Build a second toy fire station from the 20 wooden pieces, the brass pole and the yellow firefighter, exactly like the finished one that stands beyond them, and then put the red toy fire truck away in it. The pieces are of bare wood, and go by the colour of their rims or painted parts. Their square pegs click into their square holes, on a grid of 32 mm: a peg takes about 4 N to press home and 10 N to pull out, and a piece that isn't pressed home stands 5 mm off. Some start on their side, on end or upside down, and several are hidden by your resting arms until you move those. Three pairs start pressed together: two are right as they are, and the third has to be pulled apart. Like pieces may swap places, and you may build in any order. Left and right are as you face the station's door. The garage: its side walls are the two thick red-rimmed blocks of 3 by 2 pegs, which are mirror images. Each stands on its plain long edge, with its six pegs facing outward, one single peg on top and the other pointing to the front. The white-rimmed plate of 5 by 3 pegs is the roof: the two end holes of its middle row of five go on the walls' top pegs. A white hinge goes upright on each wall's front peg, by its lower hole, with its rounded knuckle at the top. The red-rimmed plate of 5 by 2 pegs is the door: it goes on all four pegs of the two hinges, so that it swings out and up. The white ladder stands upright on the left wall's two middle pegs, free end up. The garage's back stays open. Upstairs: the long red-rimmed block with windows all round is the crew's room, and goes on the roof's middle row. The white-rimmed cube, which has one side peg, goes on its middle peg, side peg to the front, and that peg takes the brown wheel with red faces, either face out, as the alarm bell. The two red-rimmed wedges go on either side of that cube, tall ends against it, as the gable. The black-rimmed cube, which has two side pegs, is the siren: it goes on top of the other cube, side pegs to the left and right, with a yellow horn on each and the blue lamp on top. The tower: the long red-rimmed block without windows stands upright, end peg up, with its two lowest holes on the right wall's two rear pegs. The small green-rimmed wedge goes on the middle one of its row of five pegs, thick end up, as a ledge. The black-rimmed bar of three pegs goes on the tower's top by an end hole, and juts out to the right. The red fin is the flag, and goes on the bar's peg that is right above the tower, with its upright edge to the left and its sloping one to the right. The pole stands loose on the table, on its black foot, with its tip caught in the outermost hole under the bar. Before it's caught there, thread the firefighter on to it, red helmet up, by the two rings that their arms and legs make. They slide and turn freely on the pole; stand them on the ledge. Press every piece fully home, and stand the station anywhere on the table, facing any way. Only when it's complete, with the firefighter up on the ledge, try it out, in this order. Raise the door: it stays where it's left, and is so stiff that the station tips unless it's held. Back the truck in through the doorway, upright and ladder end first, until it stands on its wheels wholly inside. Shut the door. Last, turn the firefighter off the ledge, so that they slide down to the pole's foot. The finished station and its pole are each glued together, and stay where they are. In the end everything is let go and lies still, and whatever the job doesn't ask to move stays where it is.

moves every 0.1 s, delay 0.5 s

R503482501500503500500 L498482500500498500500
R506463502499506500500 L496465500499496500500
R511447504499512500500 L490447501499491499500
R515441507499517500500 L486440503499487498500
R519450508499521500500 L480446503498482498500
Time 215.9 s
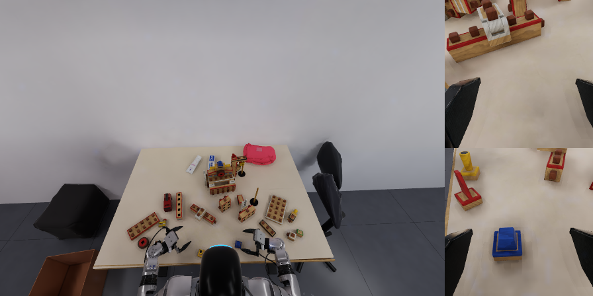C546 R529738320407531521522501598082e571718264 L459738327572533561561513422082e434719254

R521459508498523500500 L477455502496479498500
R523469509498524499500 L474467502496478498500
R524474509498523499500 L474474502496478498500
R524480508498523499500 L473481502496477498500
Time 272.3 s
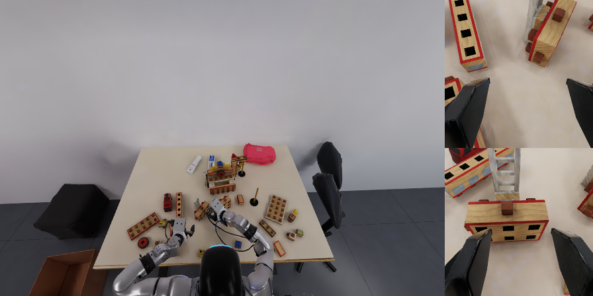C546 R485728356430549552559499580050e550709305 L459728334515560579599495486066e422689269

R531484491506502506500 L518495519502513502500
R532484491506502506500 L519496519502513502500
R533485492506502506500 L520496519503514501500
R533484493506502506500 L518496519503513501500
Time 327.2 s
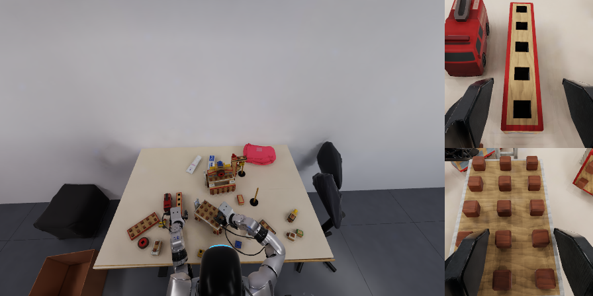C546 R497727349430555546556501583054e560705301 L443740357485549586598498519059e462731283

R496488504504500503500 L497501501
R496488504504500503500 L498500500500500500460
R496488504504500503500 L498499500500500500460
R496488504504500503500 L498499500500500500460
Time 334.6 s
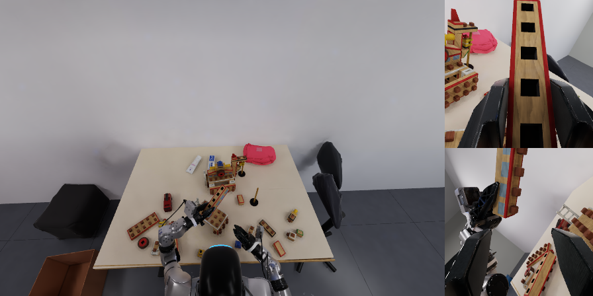C546 R518704323428464560512578561050e564724254 L493687340578501562559468426032e447719295

R502519526497504517500 L514520497482505485490
R499518526497503513500e478512522 L514527502481504486490
R499512516498502507500e483508514 L513531509484501490490
R500506507499502503500 L511530511487500493490
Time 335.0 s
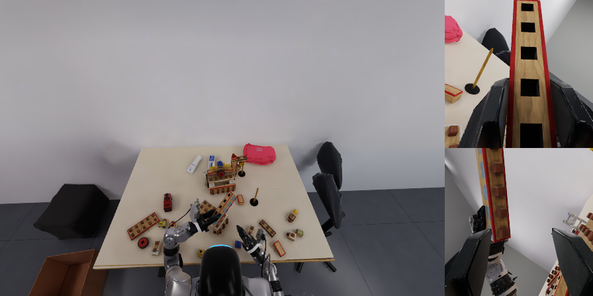C546 R522707324439453564496582557050e558727252 L500688334585494552542450424032e450723291

R501501501 L510526510491500496490
R500498500 L508522508492500497490
R500497500 L506515506494500497490
R500496500 L505512504496500497490
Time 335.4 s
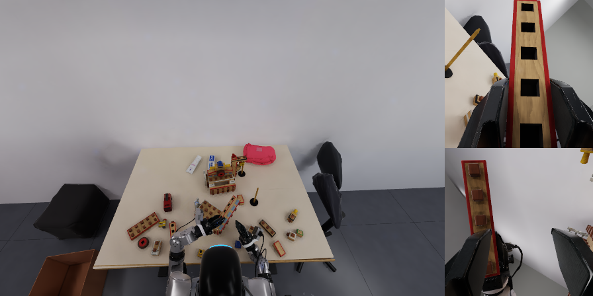C546 R523714333453444568479582554050e551732259 L505695331587489548527429435032e455729285

R500496500 L505510504497500498490
R500496500 L505509504
R500497500 L504508503
R500497500e492502500 L504507503
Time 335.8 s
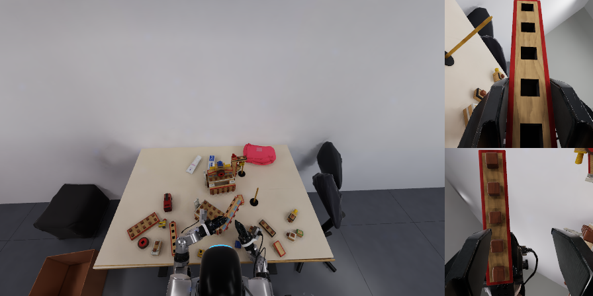C546 R522716334454444569478582552050e549733260 L509705335586490549523420444032e460731281

R500497500e492502500 L505507503498500498490
R500498500 L505508503498500498490
R500498500 L503505501498501498490
R500497500 L501503500
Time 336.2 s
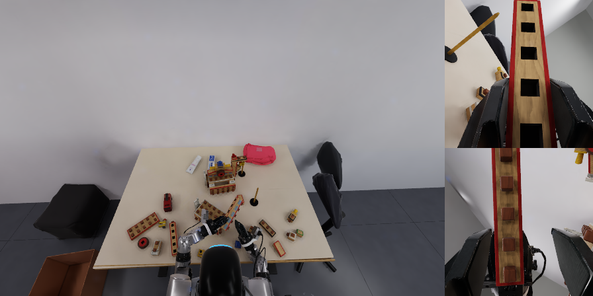C546 R522716334454444569478582552050e548733260 L511708337586491550522419446032e461732281

R500497500
R500497500 L501499498
R500497500 L501499498
R500497500 L501499498
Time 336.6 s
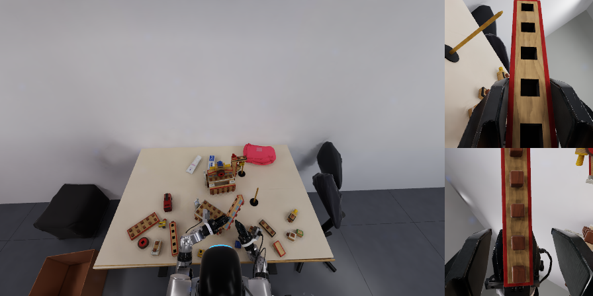C546 R523716334455444569478582553050e547733260 L512711338586491550522418447032e462732280

R500498500 L501499498
R500498500 L501499498
R500498500 L501499498
R500498500
R500498500
R500498500
R499498500
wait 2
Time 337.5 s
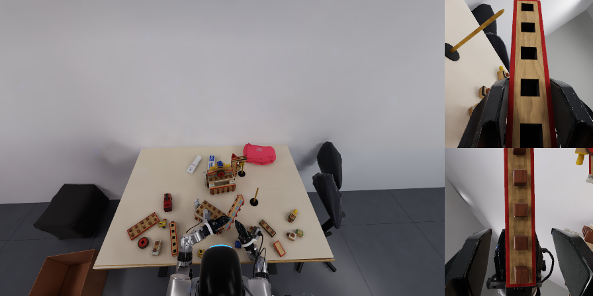C546 R523716334455444569478582553050e547733260 L512711338586491550522418447032e462732280

hold
R496494506
R493490512
R491487514501499501500
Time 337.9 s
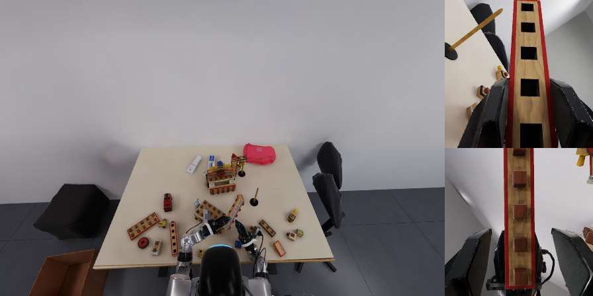C546 R523715334455443569478582553050e547733260 L512711338586490550521417448032e462732280

R493488514
R494491512
R495493510
R497495508
R498495506
R499497503
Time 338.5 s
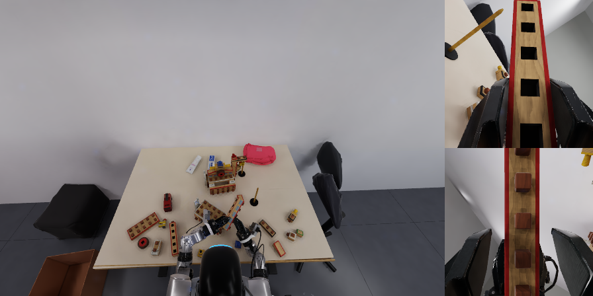C546 R520712338454442568478581554050e546734263 L512711338586490550521417448032e462732280

R500499502e495501503
R500499501500499501460e495501502
R500499501500499500460
R500501500500499499464
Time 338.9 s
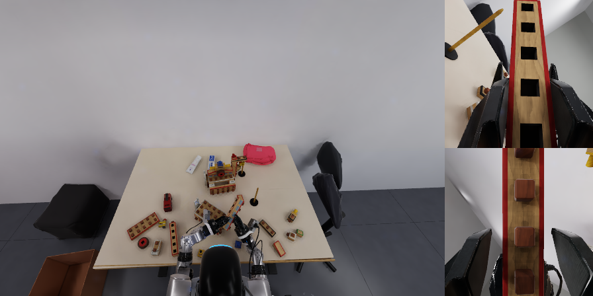C546 R518709341454442568478581554050e544734266 L512711338586490550521417448032e462732280

R500500500500500500469
R500500500500500500469
R500500501500500500469
hold
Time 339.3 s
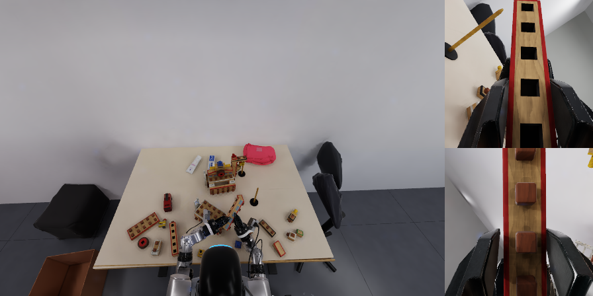C546 R518709342455442568476581554036e543734267 L512711338586490550521417448032e462732280

hold
hold
hold
L500500501500499500515
L500500500500499500515
L500500500500500500513
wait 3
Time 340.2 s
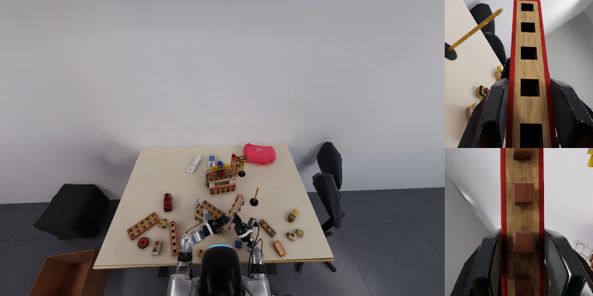C546 R518709342455442568477581554031e543734267 L512711338586490549520417448032e462732280

hold
L497501498
L493501496
L488501493
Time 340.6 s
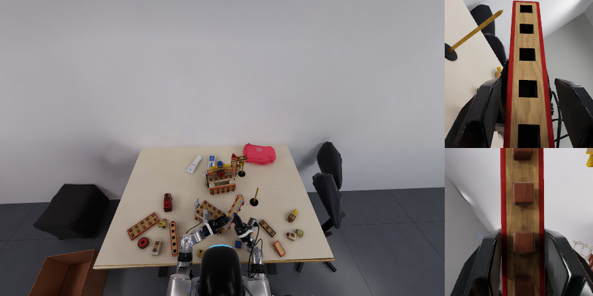C546 R518709342454442568477581554031e543734267 L512711338586490550520417448046e462732280

L487501492
L490500493
L492500494
L492500495
L492500495
L492500495
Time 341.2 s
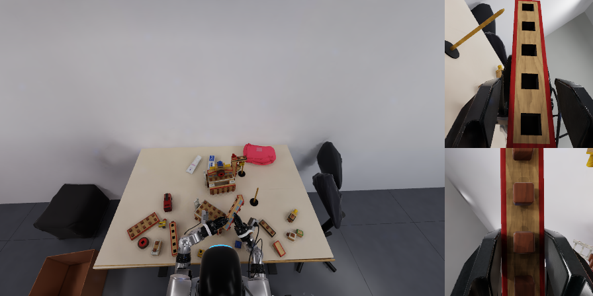C546 R518709342454442568477581554031e543734267 L510712337586490550520417448046e461732279

L492500495
L493500496
L496500497
L498500498
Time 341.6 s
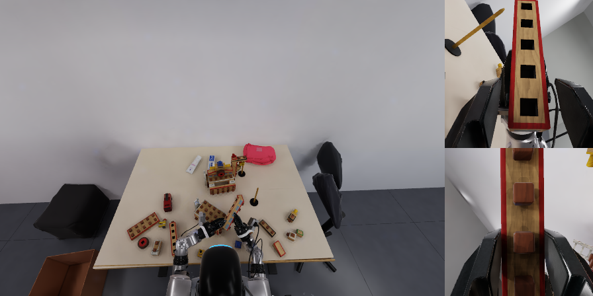C546 R518709342454442568477581554031e543734267 L507712335586490550520417448046e459732277

hold
hold
hold
hold
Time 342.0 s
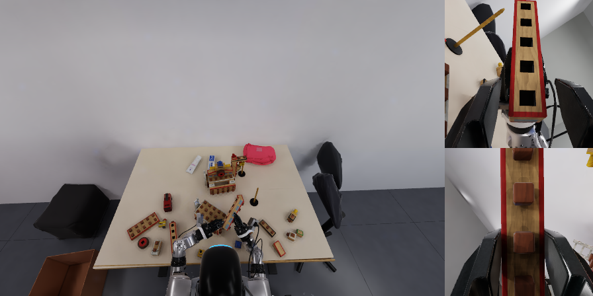C546 R518709342454442568477581554031e543734267 L505712334586490550520417448046e457732276

hold
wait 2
L486501495503499504500
L472502490506498509500
L471502491506498509500
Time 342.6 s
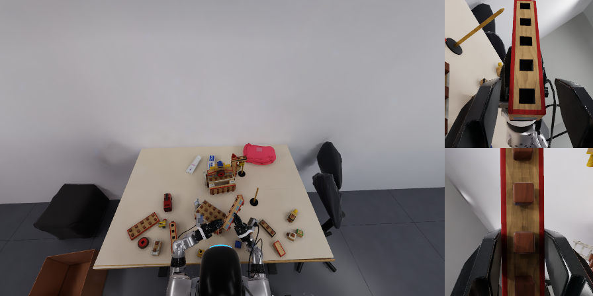C546 R518709342454442568477581554031e543734267 L504712333586490550520417448046e457732275

R499497500501499495490 L470499493508498509500
R498495500501497490490 L465499495509497510500
R497494500501497488490 L463500497509496513500
R495495501500496487490 L461500498509496513500
R494495502500496485490 L459500499509495514500
R494496502500496485490 L461501500509495513500
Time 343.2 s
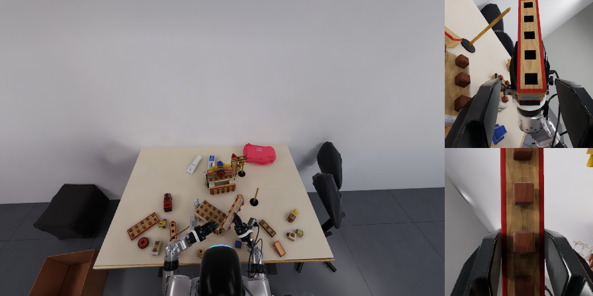C546 R518709342454442568477581554031e543734267 L497713330586495550528422445046e451731272

R494497502501497485490e507496510 L460499502510494513500
R493497502501497485490e506496512 L457499502510494514500
R494498503501497485490 L458500503509494513500
R493501503500497483490 L457499503510494513500
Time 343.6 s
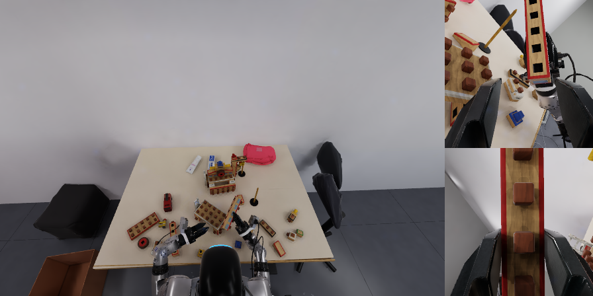C546 R516707342443449564487583554031e547733270 L484713328586502552539433437046e442726268

R493501504500497483490 L455498503511494514500
R494500504501497485490 L457499503510494514500
R493501503500497485490 L455498502511494515500
R492501504500497484490 L453499501511494516500
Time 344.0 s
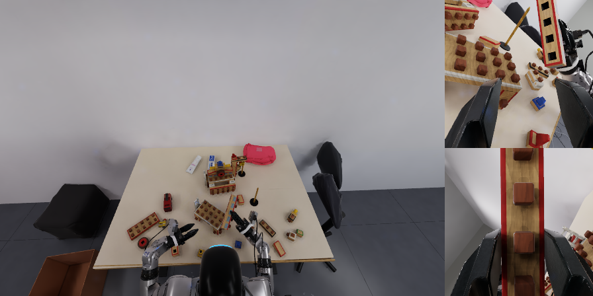C546 R514705342433457560497583556031e550731273 L473713326583509554550445433046e435721264

R493501503500497485490 L457499502510494515500
R492500504501496484490 L456498501511494516500
R491501505501496482490 L454498500512494517500
R494501505500497486490e500491516 L463499500509494514500
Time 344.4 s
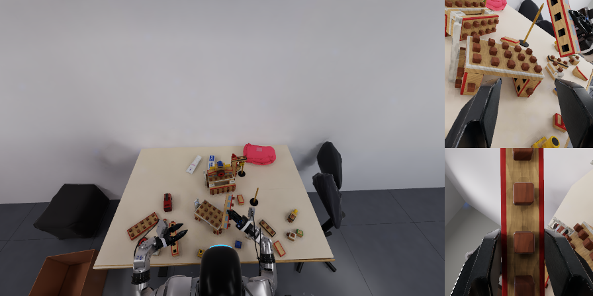C546 R511704343422472556512581557031e554728278 L459712326579515559560462429046e430715259

R495503505499498486490e499490517 L473499501508495512500
R494502506500497483490 L479499500507495512500
R493502508501497478490 L483499500505496510500
R491503506500496478490 L488499500503497506500
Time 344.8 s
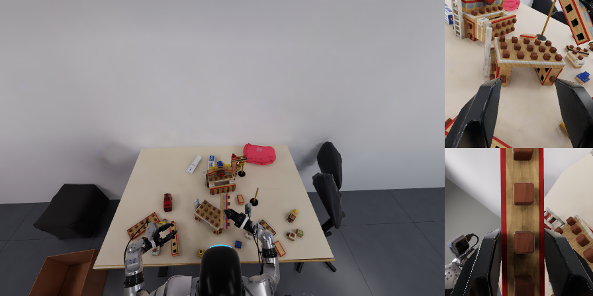C546 R507704344415487551524576560031e557725284 L446712325574520564567480428046e429712257

R491504506500496478490 L492499501501497503500
R491504507500496478490 L493499501501497502500
R491504507500496478490 L493499501500497502500
R492504508500496478490 L493499501500497502500
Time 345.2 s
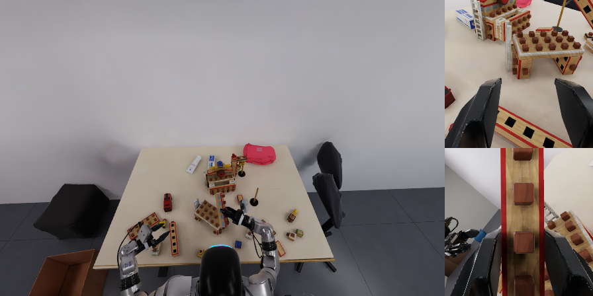C546 R504704345411501546534570563031e557721290 L439712325570522568570494429046e428711256

R493506507500497477490 L493500501500497502500
R494505509500497477490 L493499501501497503500
R493506508500497478490 L493499501501497503500
R493507508500497478490 L493499501501497502500
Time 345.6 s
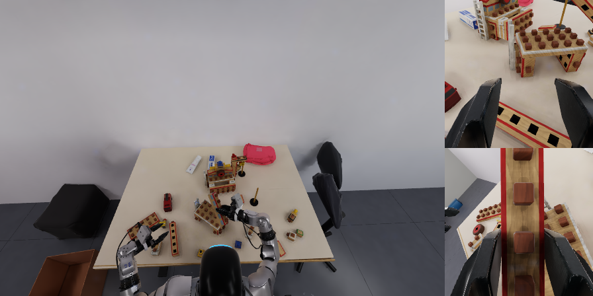C546 R498704346412527539548555569031e557710300 L438712325569523569571498430046e428711255

R496511510501498477490 L493499500500498502500
R496510511501498477490e483465509 L493500500500498502500
R497514510502498477490e483466506 L493500501500497502500
R497516511502498478490 L493499501500497503500
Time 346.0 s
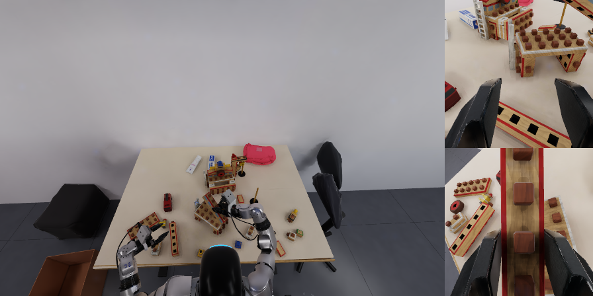C546 R494705347419548534555540573031e553701307 L438712325569523569571498430046e428711255

R499520511502499480490 L494499501500497503500
R500519511503500483490 L494500501500497502500
R504516512503501486490 L493499501501497502500
R504510510503501491490e493490500 L493499501501497502500e498494497
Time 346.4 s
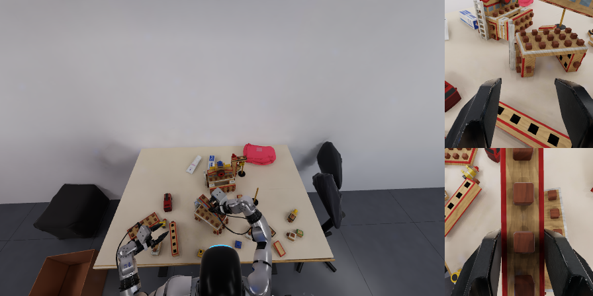C546 R489707348434570528557522579031e545689312 L438712325569523569571498430046e428711255

R504506510503502495490 L493499501501497502500e498494497
R503505508502503499490 L494499501
R501503507502503500490 L495498501
R499502507502502500490 L494499501
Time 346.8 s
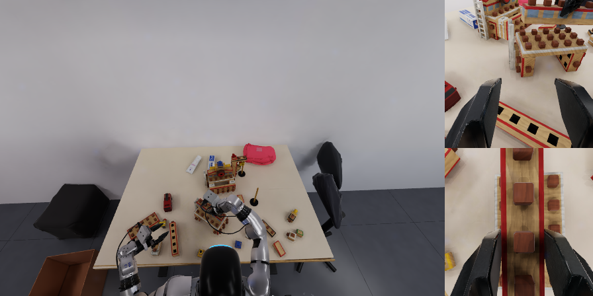C546 R487715348450583525556509583031e538683313 L438712325569524569571498430046e428711255

R500502507503502500490 L494499501
R501502508503502500490 L494499501
R502498508503502500490e502495499 L494498501
R502495509503503500490e501492499 L494498501
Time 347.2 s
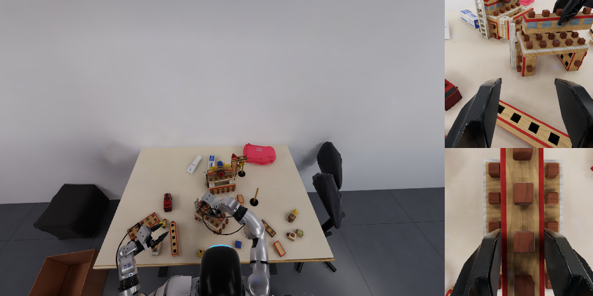C546 R488720349458587525555502584031e536681313 L437712325568524569571498430046e428710254

R502496507502503501490 L495498501
R502495507501503502490 L495498501
R503495506501503501490 L495498501
R503495507502503501490 L495499501
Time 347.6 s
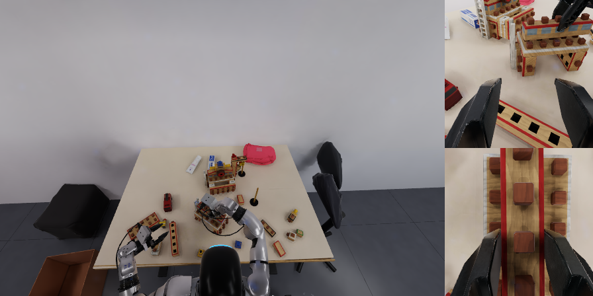C546 R488723349459588525554501584031e536683313 L437712325568524569572499430046e428710254

R503495506502503501490 L496499501
R503495506501503501490 L496498501
R503494506501503501490 L496498500
R503494507501503501490 L496498500
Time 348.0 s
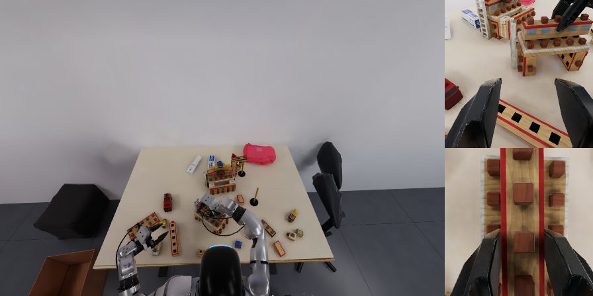C546 R487723349459587526554501584031e536681313 L437712325568524570572499430046e428710254

R503495506501503501490 L496498500
R503495507502503501490 L497498501
R503495507502503500490 L497498501
R503494506502503501490 L497499501
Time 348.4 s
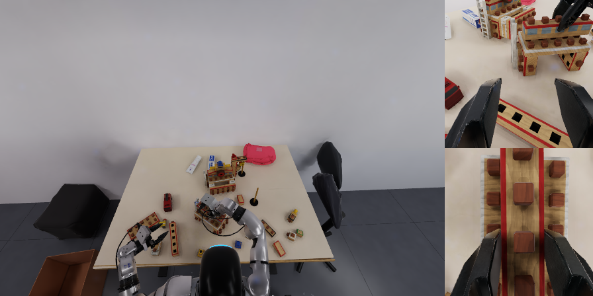C546 R487723349459587526554500584031e536681313 L437712325568524570572499431046e428710254

R503495507501503501490 L497499500
R502494506 L497498500
R503495507501503501490 L497498500
R503495507502502500490 L496498501
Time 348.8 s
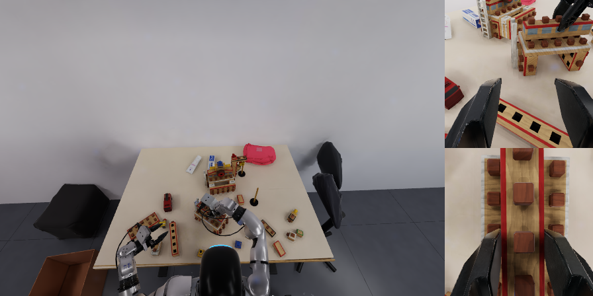C546 R487723349459587526554501584031e536681313 L437712325568524570572499431046e428709254

R502495507502502500490 L496499501
R501496507502503500490 L496499501
R500497507502503501490 L496499501
R501497507502503501490 L496499500
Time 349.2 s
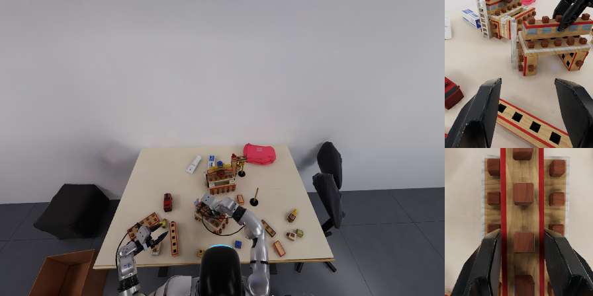C546 R488723349458587525554501584031e536681313 L437712325568524570572499431046e428709254

R502497506502503501490 L496499500
R502497506502503501490 L497498501
R502496506501503501490 L496499501
R502496505 L497499500
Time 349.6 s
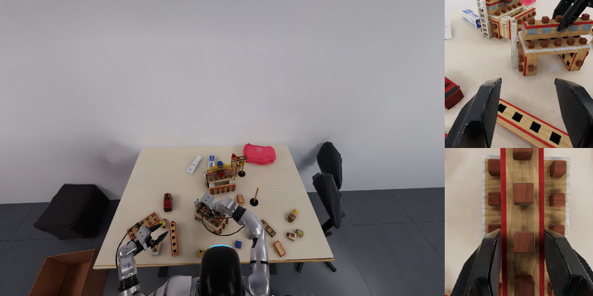C546 R487723349458587525554501584031e536681313 L437712325568524570572499431046e428709254

R503496506 L497499500
R503496505 L497499500
R503496505 L497498501
R503496506 L497498501
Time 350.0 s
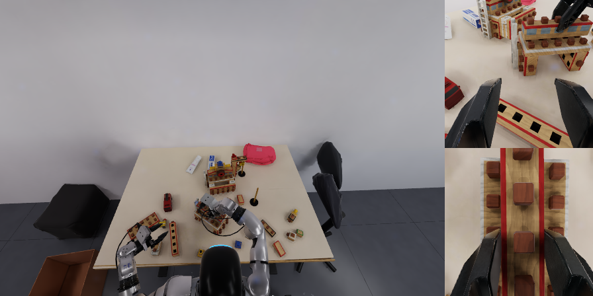C546 R487723349458587527554500584031e536682313 L437712325567524570572499431046e428709254

R502496505 L497499500
R503496506 L497499500
R503496506 L497499500
R502496505 L497499501
R503496505 L497499501
R503496505 L497499501
R503495507501503500490 L497499500
R504494509502504500490 L497499500
R505494509502504500490 L498499500
R504495508502504500490 L498499501
R504495508502503500490 L498499500
R504495508502503500490 L498500500
R503494507502503500490 L498499500
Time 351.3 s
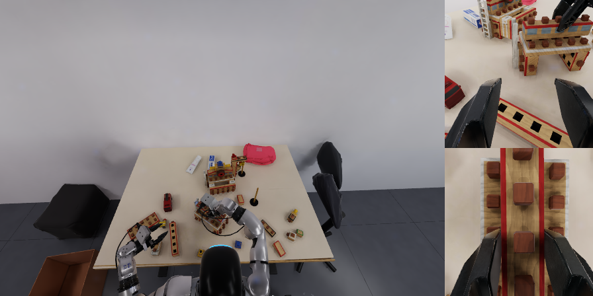C546 R487723349458587526555501584031e536682313 L437712325567524570572499431046e428709254

R504495507502503500490
R504495507502503500490
R503494507502503501490
R503495507502503501490
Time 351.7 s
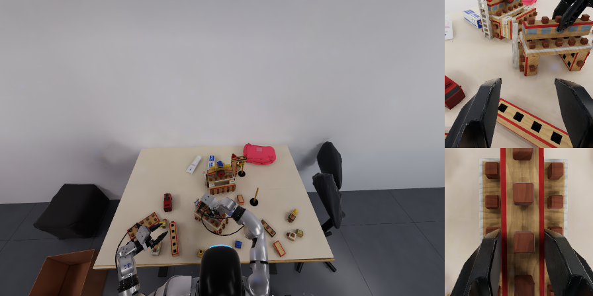C546 R487723350459587526555501583031e536681313 L436712325567524570573499431046e428709254

R503495507502503501490
R504495507502503500490
R504494507502503501490
R504495507501503501490
R503495507501503501490
R503494508502503501490
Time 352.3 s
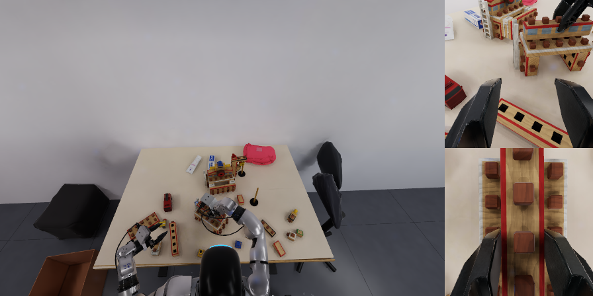C546 R487723350459587526555501584031e535681313 L436712325567524571573500431046e428709254

R503495508502503500490
R503495507502503500490
R504495509503504500490
R504495509503504500490
R504497509503504500490
